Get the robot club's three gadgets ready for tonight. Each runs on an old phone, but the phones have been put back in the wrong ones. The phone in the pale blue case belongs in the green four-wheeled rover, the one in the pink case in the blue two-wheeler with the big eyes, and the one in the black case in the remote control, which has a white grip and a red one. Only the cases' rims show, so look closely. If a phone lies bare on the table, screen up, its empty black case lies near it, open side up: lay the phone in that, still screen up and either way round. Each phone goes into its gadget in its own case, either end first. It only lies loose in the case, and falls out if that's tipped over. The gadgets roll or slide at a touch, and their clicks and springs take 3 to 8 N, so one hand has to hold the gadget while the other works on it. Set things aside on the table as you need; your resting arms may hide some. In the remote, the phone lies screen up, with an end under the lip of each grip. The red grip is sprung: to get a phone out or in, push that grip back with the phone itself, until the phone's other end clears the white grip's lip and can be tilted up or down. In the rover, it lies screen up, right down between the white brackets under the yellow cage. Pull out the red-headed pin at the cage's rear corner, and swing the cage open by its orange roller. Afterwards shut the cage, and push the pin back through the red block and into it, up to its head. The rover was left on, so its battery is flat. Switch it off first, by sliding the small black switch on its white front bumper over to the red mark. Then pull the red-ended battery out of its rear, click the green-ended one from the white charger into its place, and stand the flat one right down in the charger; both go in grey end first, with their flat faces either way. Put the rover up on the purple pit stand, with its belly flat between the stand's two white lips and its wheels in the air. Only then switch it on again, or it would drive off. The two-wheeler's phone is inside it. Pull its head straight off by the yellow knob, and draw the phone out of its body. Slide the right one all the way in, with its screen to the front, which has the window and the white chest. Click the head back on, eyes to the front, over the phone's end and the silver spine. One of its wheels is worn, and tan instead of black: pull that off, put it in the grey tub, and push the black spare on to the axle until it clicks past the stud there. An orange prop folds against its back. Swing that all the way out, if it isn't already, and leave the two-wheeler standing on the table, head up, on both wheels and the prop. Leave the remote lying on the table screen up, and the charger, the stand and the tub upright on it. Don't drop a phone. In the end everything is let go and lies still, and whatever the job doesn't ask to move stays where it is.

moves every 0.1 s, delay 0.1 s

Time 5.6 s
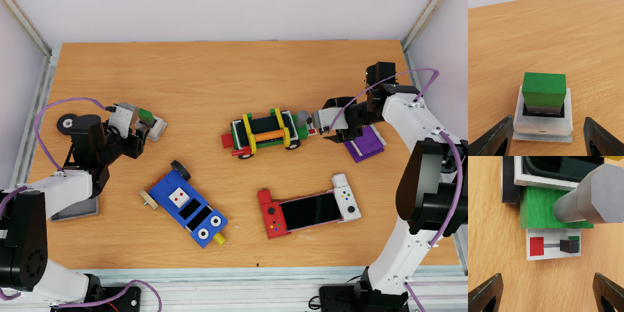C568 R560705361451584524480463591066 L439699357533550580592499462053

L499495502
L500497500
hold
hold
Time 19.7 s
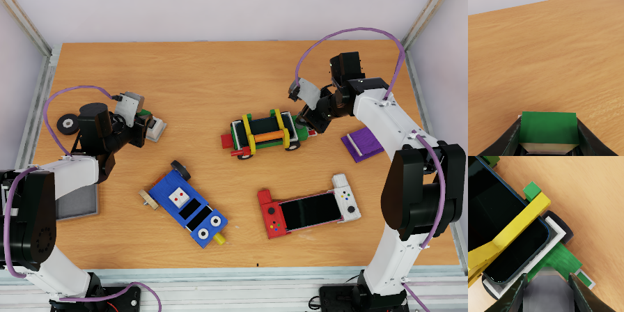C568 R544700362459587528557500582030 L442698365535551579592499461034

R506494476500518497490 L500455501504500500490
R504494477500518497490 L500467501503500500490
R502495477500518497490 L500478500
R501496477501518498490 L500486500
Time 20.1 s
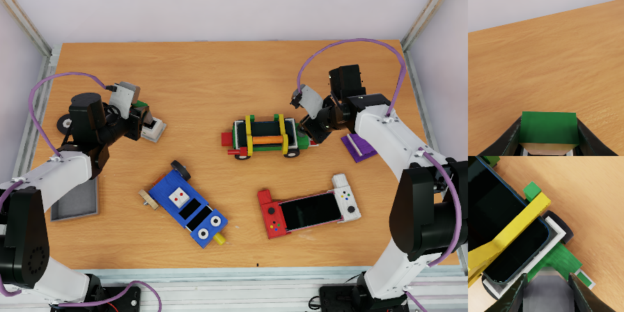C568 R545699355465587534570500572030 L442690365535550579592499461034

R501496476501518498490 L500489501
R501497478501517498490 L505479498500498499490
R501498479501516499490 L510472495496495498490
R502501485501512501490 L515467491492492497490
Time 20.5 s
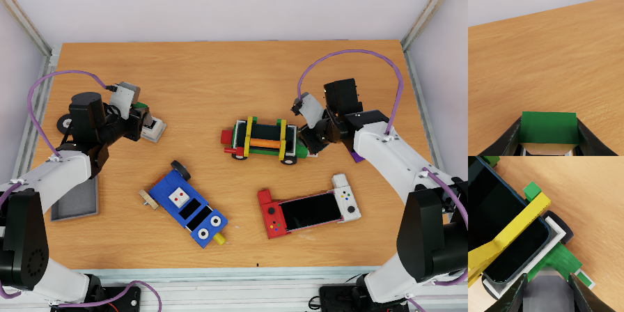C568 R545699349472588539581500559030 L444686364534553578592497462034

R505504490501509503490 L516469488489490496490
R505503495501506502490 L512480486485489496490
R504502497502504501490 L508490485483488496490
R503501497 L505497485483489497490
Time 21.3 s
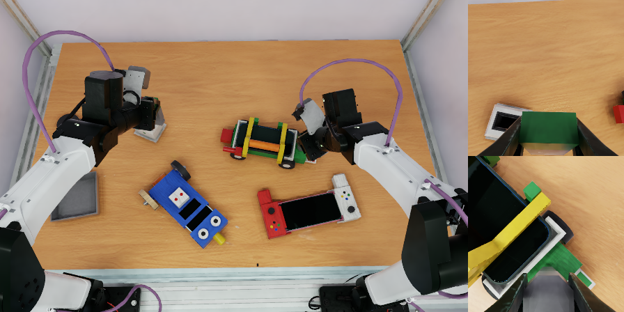C568 R545700347472586542584501554030 L454676358527568568596484479034

R502500499 L509503485485488497490
R501500499 L510507484483488497490
L511512484482487497490
L512519484480486497490
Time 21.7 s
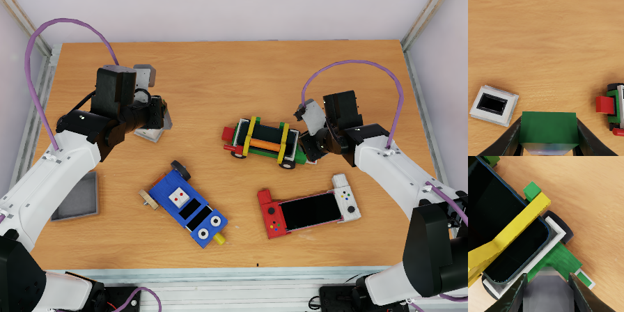C568 R546700346473586543585501553030 L458673354524574563597478488034

L513525483478486497490
L514529481476485497490
L514529479475484497490
L516529478475484497490
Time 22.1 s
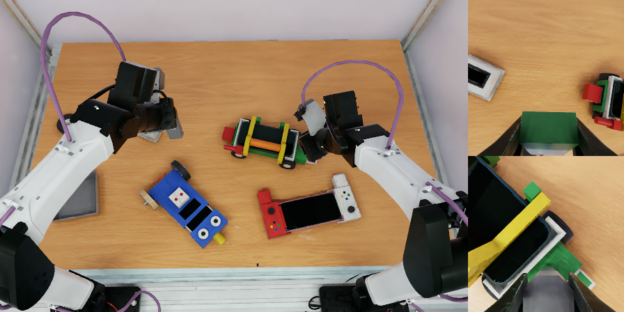C568 R546700346473586543585501553030 L464677350522583551596473503034

L517531477474483497490
L518534475473483497490
L519536473472482496490
L520537472471482496490
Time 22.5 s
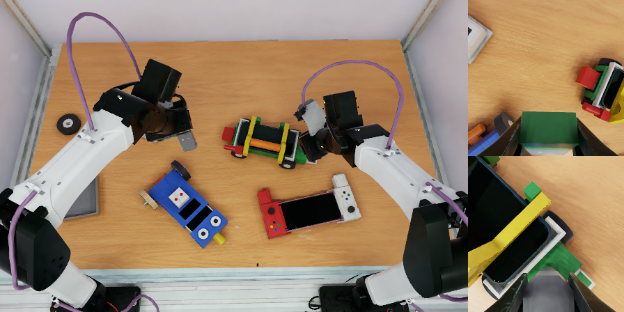C568 R546700346473586543585501553030 L472684344519592533593472526034

L521536471471482495490
L521533472472484495490
L520532472473485495490
L519530473474486495490
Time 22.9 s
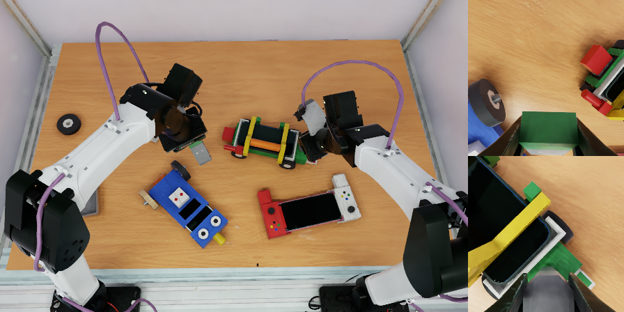C568 R546700346473586543585501553030 L479691339520597516586475544034

L519529473475486495490
L520529473475486495490
L520529473475487495490
L521528473475487495490
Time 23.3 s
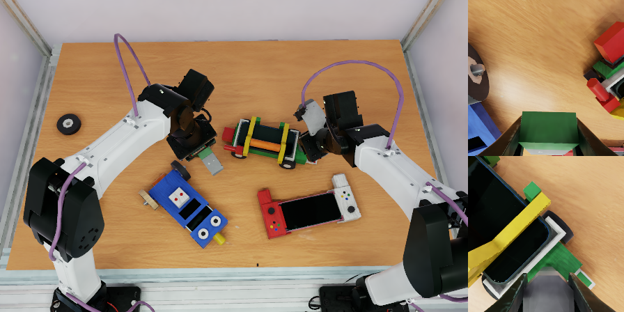C568 R546700346473586543585500553030 L484697335523597503579479557034

L520528473474487496490
L520527472474487496490
L521527472474487495490
L520526472475488495490
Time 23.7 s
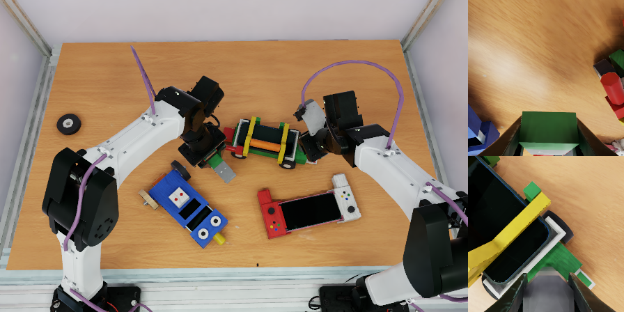C568 R546700346473586543585500553030 L490703330529595489571486569034

L519525473476488495490
L515524477479490496490
L512524481482492497490
L507524484486495498490
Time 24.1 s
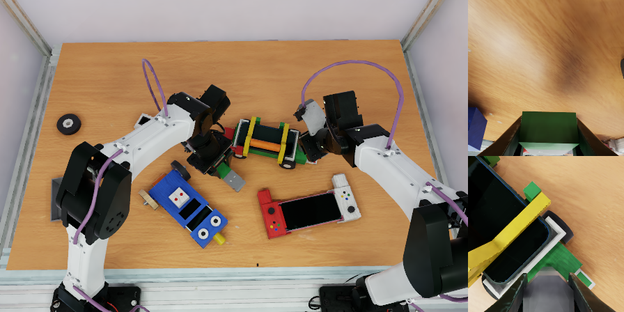C568 R546700346473586543585500553030 L495709326534591477563496577034

L504525487489497499490
L502522488491498499490
L500522487492499500490
L499523486491499500490
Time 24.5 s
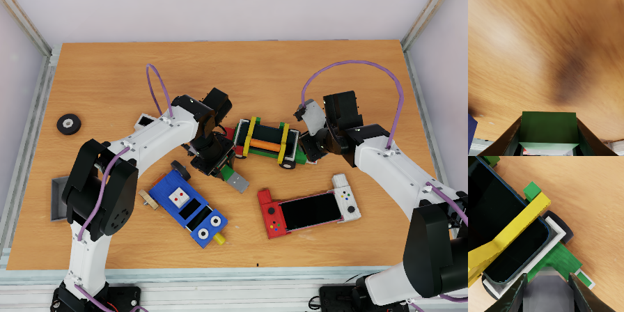C568 R546700346473586543585500553030 L496711326536591477562496578034

L498524485491500500490
L498526486491500501490
L497526485491500501490
L497523486492500501490
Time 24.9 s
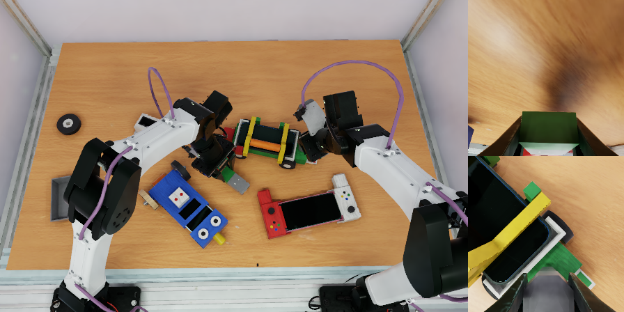C568 R546700346473586543585500553030 L496715326536590477562496579034

L497519485492500500490
L497516485492500500490
L497515486492500501490
L497514485492500501490
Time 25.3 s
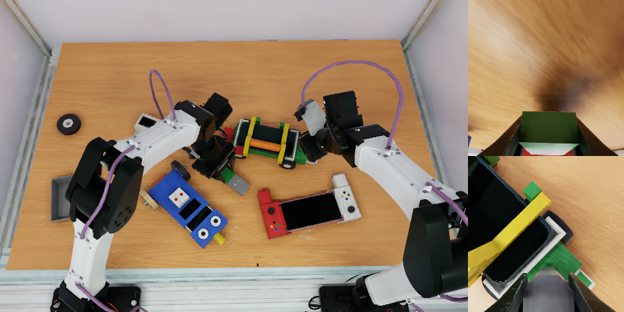C568 R546700346473586543585500553030 L496716326536590477562496579034

L497514485492500501490
L497513486492500501490
L498509490494500500490
L499503495497500500490
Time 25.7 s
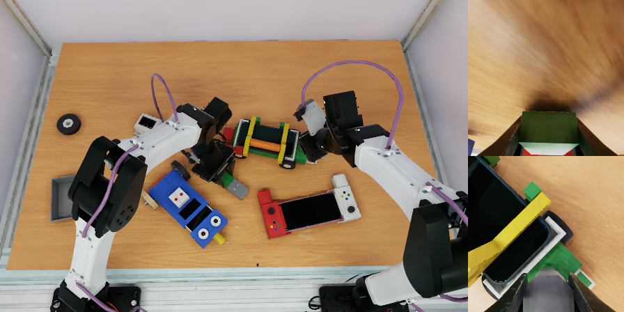C568 R546700346473586543585500553030 L496719323536589472562500579034

L499500498
hold
hold
L499500499500500501519
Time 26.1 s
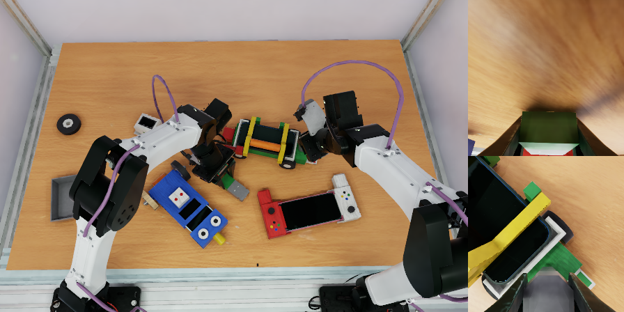C568 R546700346473586543585500553030 L496719323536589471562500579035

L499500499500500501519
L499500499500500501517
hold
hold
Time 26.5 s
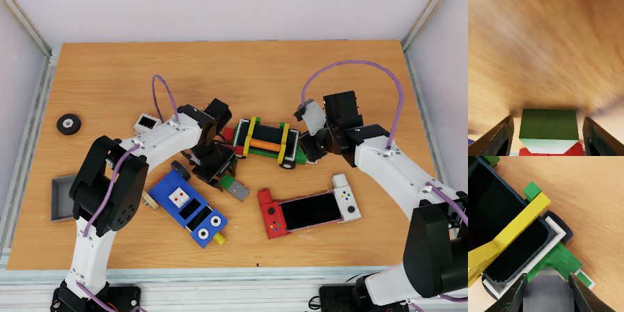C568 R546700346473586543585500553030 L496719323536589471562500579052

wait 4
L495484503
L491468506
L487449508505498502500
L487432514512498501500
L487429522516495501500
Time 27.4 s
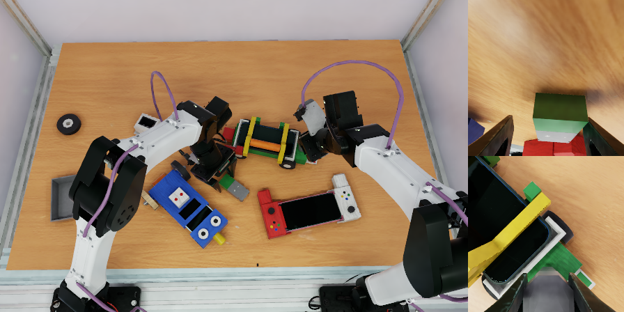C568 R546700346473586543585500553030 L494710322533590471562503579052

L488430531517492501500
L490450544512486501500
L489471551506482502500
L488485553501481502500
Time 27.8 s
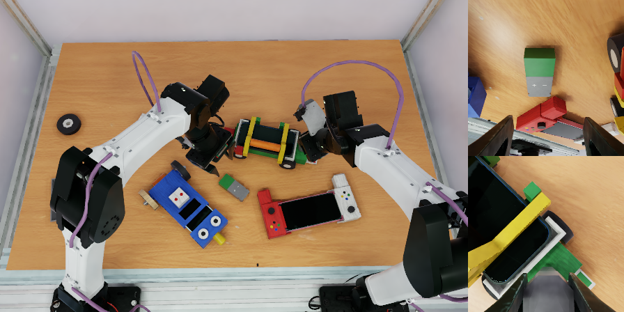C568 R546700346473586543585500553030 L494695330536592483555493583052

L490502553498480503500
L492511548496480504500
L493512544496481504500
L494505534498486502500
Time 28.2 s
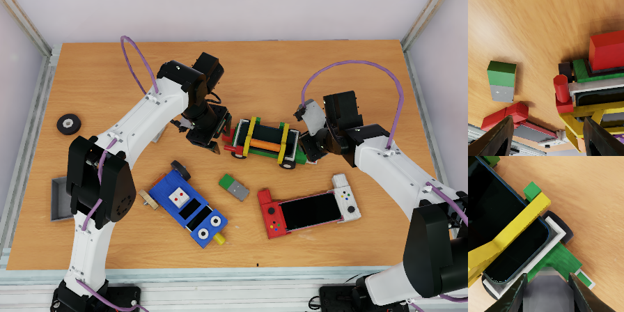C568 R546700346473586543585500553030 L494699345537592486538498592052

L493505528500488503500
L493506523500490503500
L494507523502490504500
L495509523502491504500
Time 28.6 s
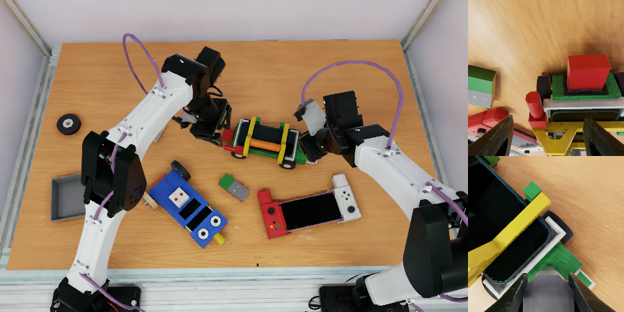C568 R546700346473586543585500553030 L495701349536592487531501595052

L493508521502492504500
L494504521503493503500
L494503519503494502500
L494502518503495502500
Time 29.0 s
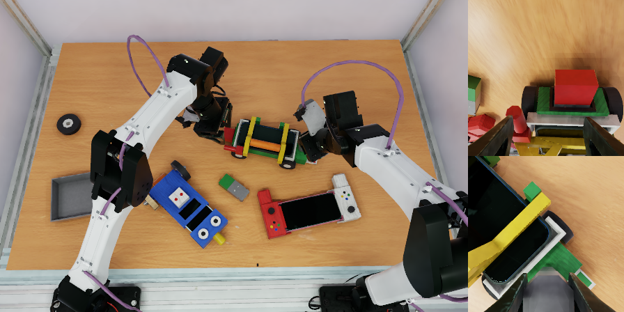C568 R546700346473586543585500553030 L495704352534593488526503597052

L494503518503495502500
L494502518504495502500
L492501515503496502500
L492498513503497501500
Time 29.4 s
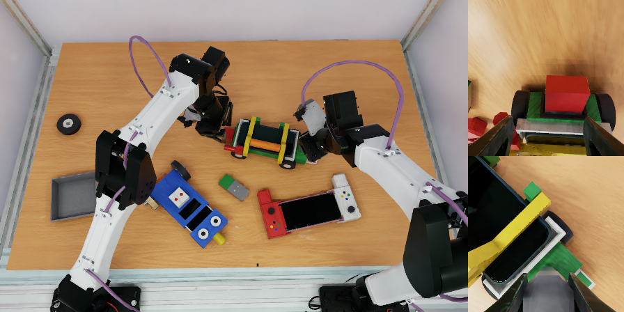C568 R546700346473586543585500553030 L495706353533594488524504597052

L493497513504498501500
L493497512504498501500
L493497512504498501500
L494497511503498500500
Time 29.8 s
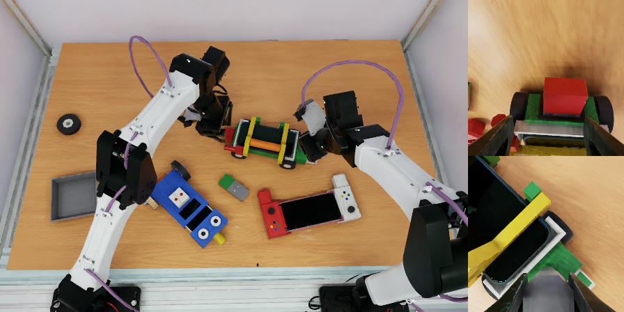C568 R546700346473586543585500553030 L495706354532594489523503597052

L495498509503498500500
L497500506
L499501502
L501501499
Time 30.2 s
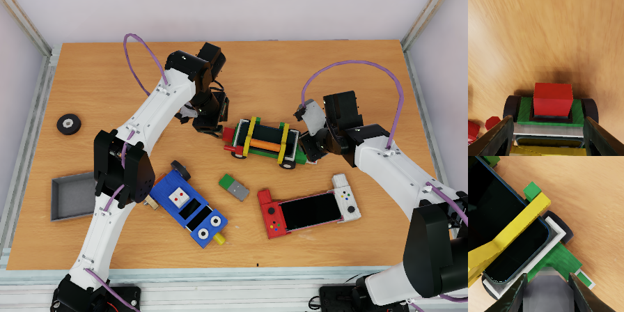C568 R546700346473586543585500553030 L493705356532594492521501598052

L502501498
L502501499
L502499500
L502498500
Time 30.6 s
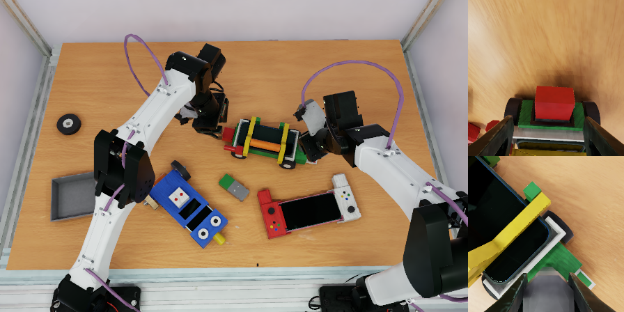C568 R546700346473586543585500553030 L493706356532594491521502598052

L502498499
L502498499
L502497499
L502496500
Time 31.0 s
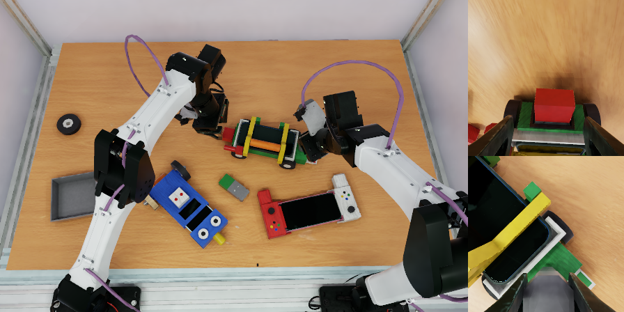C568 R546700346473586543585500553030 L493706356532594491521502598052

L501496500
L504499501
L507503501501501499500
L510507501501502499500
L512510501502502499500
L511511500
L510515499
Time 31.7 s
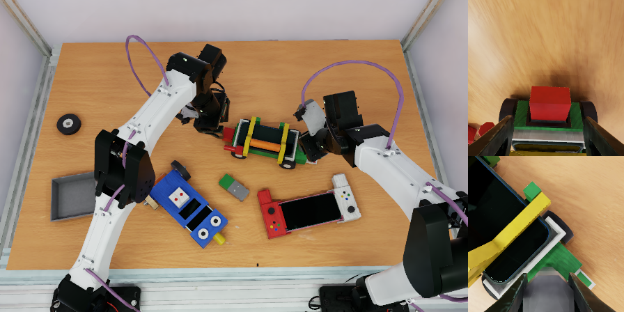C568 R546700346473586543585500553030 L494707357533594493521500598052

L507516498
L506517498
L506516498
L507516498
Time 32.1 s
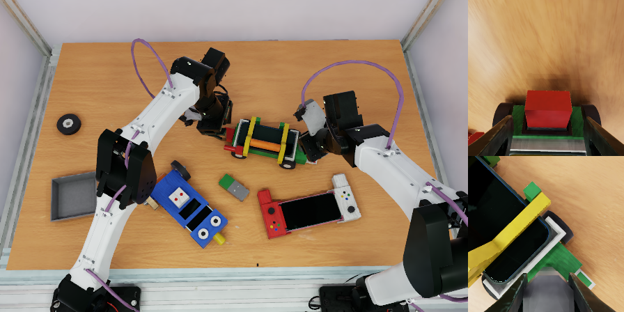C568 R546700346473586543585500553030 L496710357533594493522499598052

L507515498
L505514498
L504512498
L503511497
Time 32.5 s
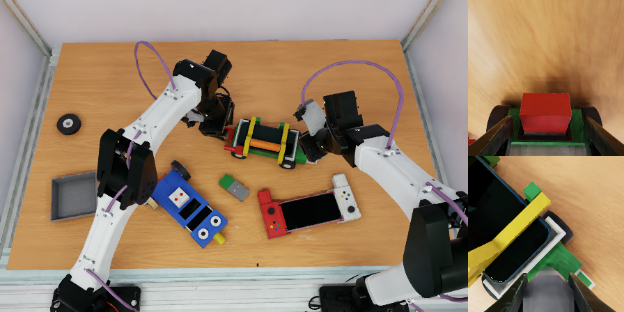C568 R546700346473586543585500553030 L497711357534594494522498598052

L502512496
L502512496
L502511496
L502509497
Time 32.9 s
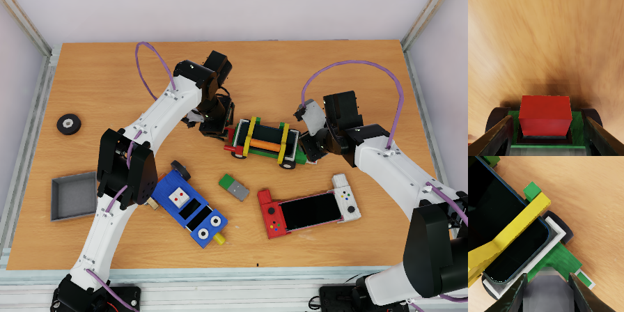C568 R546700346473586543585500553030 L497711357533594494522499598052

L501508498
L500507499
L499504500
hold
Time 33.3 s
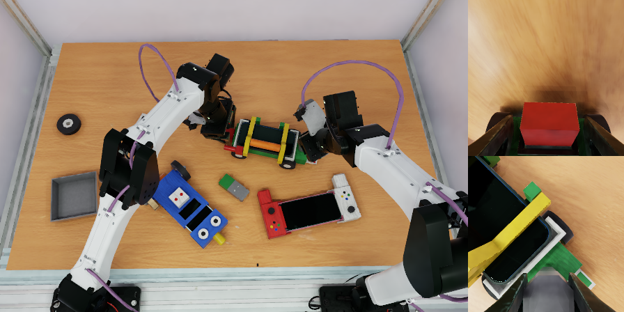C568 R546700346473586543585500553030 L497714356532594492522500597052

L499498501
L499498501
L499498501
L500498501
L500498501
L500498501
L500498501
L500498501
hold
L500498501500500499495
L500498501500500499495
L500498501500500500494
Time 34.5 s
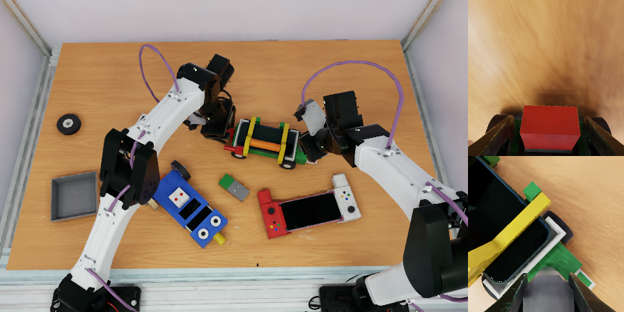C568 R546700346473586543585500553030 L497714356532594492522500597048

L501498500500501500494
L500500499500501500494
L499503498499500500494
L498504497499500500494
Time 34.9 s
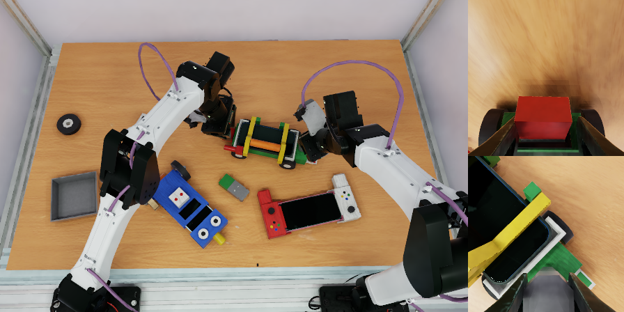C568 R546700346473586543585500553030 L498713357533594494522499597039

L498505496498500501494
L499503498499501500494
L501499500500501499494
L501498501500500499494
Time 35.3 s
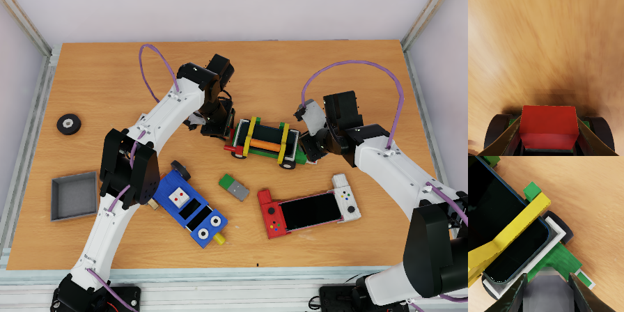C568 R546700346473586543585500553030 L497714356532594492522501597034

L501498500500500499495
L501499500500500499495
L502499500500500499507
L502499500
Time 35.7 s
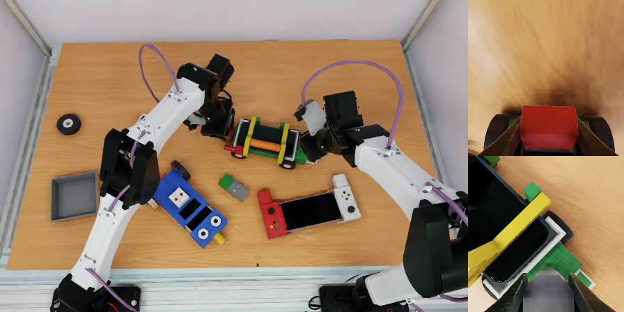C568 R546700346473586543585500553030 L497714356532594492522501597034

L501499500
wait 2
L502499500
L502499500
hold
R507502499499502497490 L490501504500498503500
R515504499498504494490 L479503507501497506500
R522506498497506492490 L471505509501496509500
R528507496497508489490 L462507511501494512500
R534508495496509487490 L454509512501493515500
R541509493495511485490 L445510515501492518500
R542510493495512484490 L443510515501492518500
R544510492494512484490 L441511515501492519500
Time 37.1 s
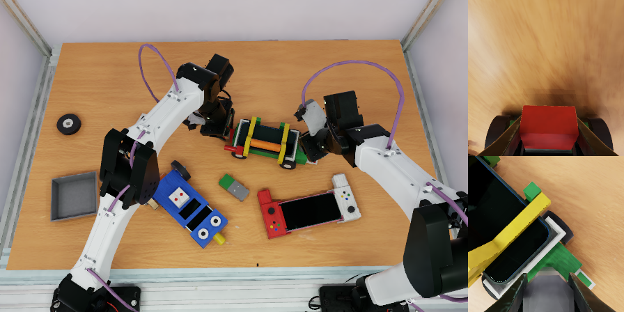C568 R547700346474587542585500553030 L493714358530595492520502598034

R540510493495511484490 L451510512501493517500
R537510494495511484490 L463509509502495515500
R524508495497507488490 L472505506502498509500
R514507497498505491490 L481502502500500502500
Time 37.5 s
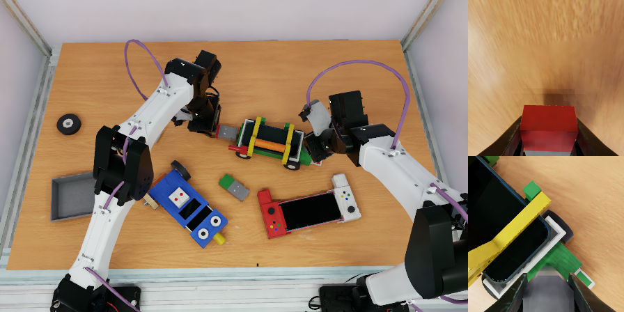C568 R549700346475587542586500552030 L485716360522597495517502599034

R507505498499503493490 L487498500500502498500
R506505498499502493490 L491491504502502496500
R504504500499502495490 L494486505503503495500
R500503500500501496490 L494484505503503495500
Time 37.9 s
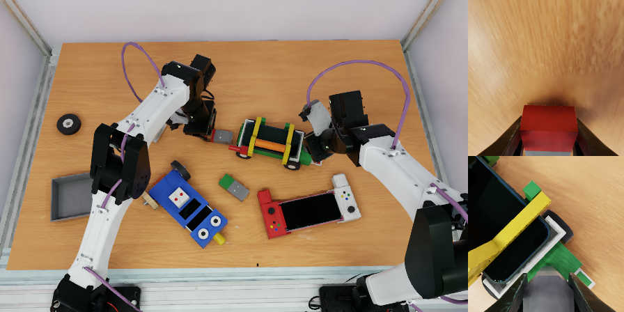C568 R549700346475587542586500552030 L483718358525596490519505598034

R498503501500500497490 L495484505504503495500
R495502501501500498490 L495483505504502495500
R493501502501499499490 L495483505504502495500
R491501502501498500490 L496482505504502495500
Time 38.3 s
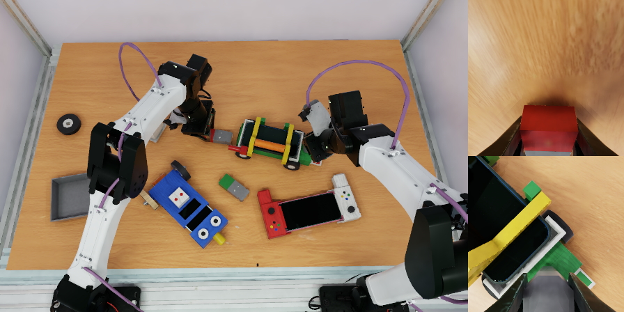C568 R548700346474587542585500552030 L483718358529595489521505598034

R489500503501498501490 L496481505504502495500
R490500503 L496481505504502496500
R491500504 L497482505504501497500
R492500504 L496482505504501498500
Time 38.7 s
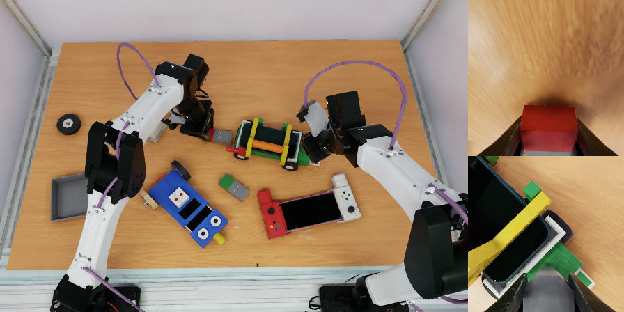C568 R547700345474587541585500553030 L483718358532594489522504597034

R494500504 L496482505504500498500
R494500504 L495482505504500499500
R494500504 L495483505504500499500
R494500504 L497487504503500499500
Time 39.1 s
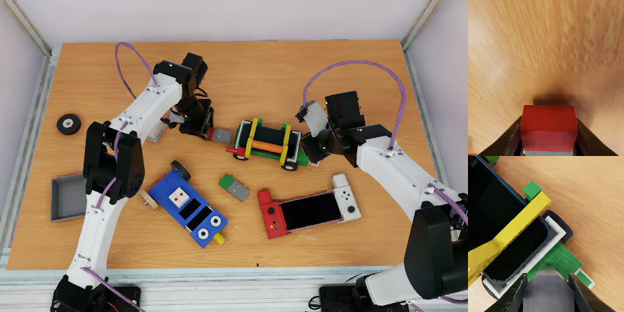C568 R546700345473587541584500554030 L482714360533594491522501597034

R496500504 L499494501
R498500503
R500500503 L500505498
R502499502 L500505498
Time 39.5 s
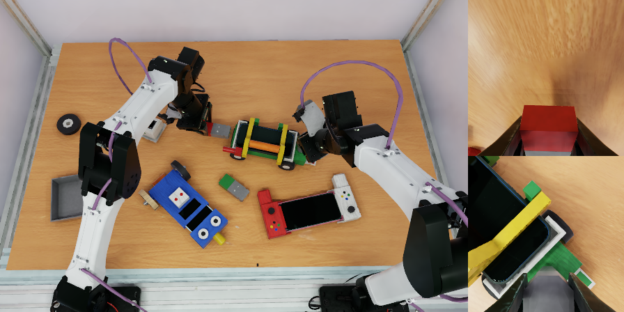C568 R545700346472587541584501554030 L482713360534594493522499597034

R503500502 L500504499
R503500502 L500504499
R503500502 L500503499
R503500501 L500503499
R503499502 L500503499
R503500501 L500503499
R503500501 L500503499
R503500501 L500503499
R503500501 L500503499
R503500501 L499495500499500501490
R502500501 L498487500
R502500501 L496482501501501501490
